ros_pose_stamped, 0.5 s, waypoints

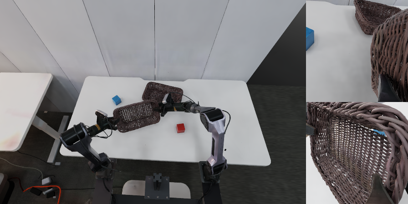R 378 17 151, 18 91 -36, 91 -30 -30, 33. L 281 270 159, 67 -60 -44, -52 -80 30, 24. Camera -182 9 1105, 53 3 -85, 2 -100 -1
right_pose: {position: {x: 0.3779, y: 0.0169, z: 0.1509}, orientation: {x: -0.714, y: -0.415, z: -0.372, w: 0.424}}
right_gripper: {position: 0.0331}
left_pose: {position: {x: 0.2809, y: 0.2702, z: 0.1591}, orientation: {x: 0.834, y: -0.162, z: 0.453, w: 0.270}}
left_gripper: {position: 0.0245}

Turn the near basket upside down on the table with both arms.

right_pose: {position: {x: 0.3663, y: 0.0220, z: 0.1472}, orientation: {x: -0.558, y: -0.573, z: -0.476, w: 0.366}}
right_gripper: {position: 0.0303}
left_pose: {position: {x: 0.2894, y: 0.2864, z: 0.1481}, orientation: {x: 0.774, y: -0.364, z: 0.493, w: 0.157}}
left_gripper: {position: 0.0225}
